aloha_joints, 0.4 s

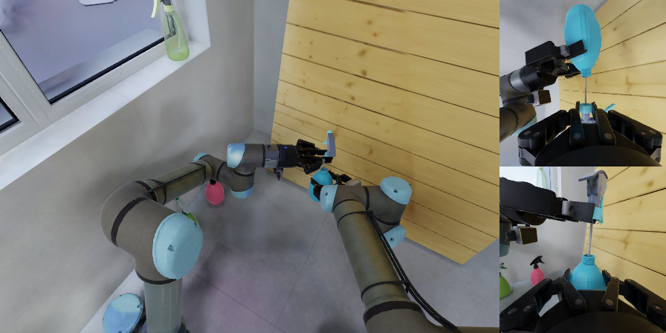R joints -81 -85 -113 -178 -119 -9, 528 -230 321, 77 60 -23, 62 -78 4, 71. L joints -107 -110 -101 17 35 12, 524 -225 437, 30 -94 -13, 95 31 0, 28. Camera -114 -92 1083, 64 12 -76, 18 -98 0
[-1.870, -1.922, -1.757, 0.299, 0.616, 0.202, 0.32, -1.417, -1.477, -1.974, -3.113, -2.072, -0.160, 0.81]

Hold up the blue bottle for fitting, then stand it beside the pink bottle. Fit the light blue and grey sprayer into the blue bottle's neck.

[-1.869, -1.929, -1.765, 0.314, 0.616, 0.202, 0.00, -1.417, -1.472, -1.959, -3.133, -2.073, -0.160, 0.35]
